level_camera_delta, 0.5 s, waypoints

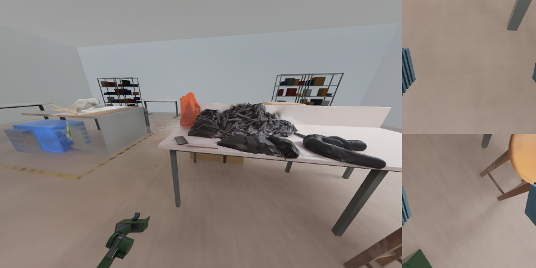R 811 183 282, 20 92 34, 87 0 -50, 86. L -405 817 512, -3 67 75, 100 2 2, 86. Base. Head 0 21. Camera 399, 0 36 93, 100 0 0

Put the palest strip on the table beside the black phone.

R501500500500501500500 L500500500500500500500 B523511526
